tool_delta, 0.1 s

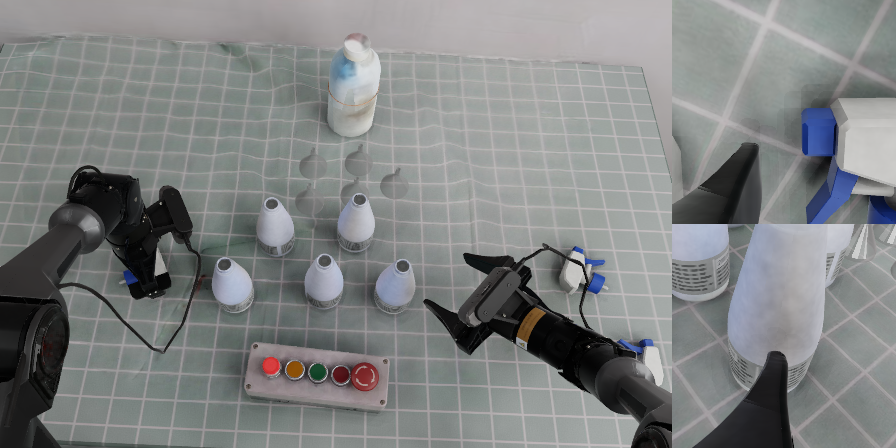R 185 768 290, -64 45 62, 66 -8 74, 82. L -260 833 344, -3 100 2, 41 3 -91, 96. Camera 861, 3 90 44, 100 -3 0

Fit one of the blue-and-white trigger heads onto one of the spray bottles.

R494483506508501501501 L501504508498499500501
